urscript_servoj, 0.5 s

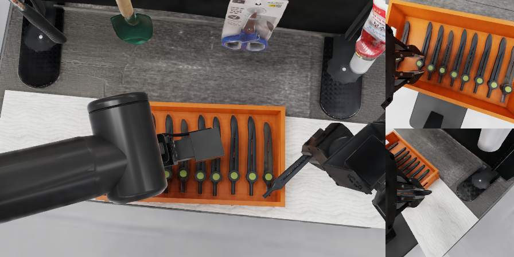R joints -36 -46 59 -88 -141 11 -60, 456 -211 94, 17 18 -97, -66 -71 -25, 13. L joints -65 14 -100 -74 54 67 -12, 405 68 34, 0 0 -100, -95 -30 0, 30. Camera 298 -21 950, 21 2 -98, 9 -100 0
servoj([-0.6302, -0.8000, 1.0366, -1.5317, -2.4598, 0.1878, -1.0390]) # right
rq_move(225) # right
servoj([-1.1306, 0.2496, -1.7483, -1.2944, 0.9410, 1.1764, -0.2078]) # left
rq_move(182) # left

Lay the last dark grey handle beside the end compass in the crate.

servoj([-0.6119, -0.6370, 1.0342, -1.5604, -2.3811, 0.0693, -1.1306]) # right
rq_move(255) # right
servoj([-0.9964, 0.4833, -1.4713, -1.6465, 1.0699, 1.2274, 0.1844]) # left
rq_move(180) # left
